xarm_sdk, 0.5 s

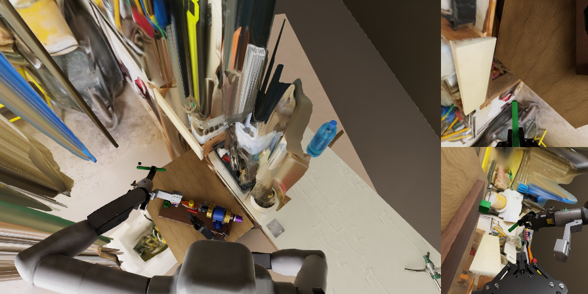R 294 151 68, 63 76 12, -31 11 94, 0. L 475 327 125, 73 6 -68, -65 35 -67, 11. Camera 37 12 1202, 47 2 -88, 5 -100 1
right.set_servo_cartesian([294.1, 150.7, 68.4, 82.8, 18.1, 138.0])
right.set_gripper_position(0)
left.set_servo_cartesian([475.2, 326.5, 124.7, -135.2, 17.1, -101.7])
left.set_gripper_position(129)

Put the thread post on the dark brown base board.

right.set_servo_cartesian([294.4, 150.5, 68.4, 82.8, 18.1, 138.0])
left.set_servo_cartesian([440.9, 323.7, 126.1, -136.2, 32.0, -116.9])
left.set_gripper_position(0)
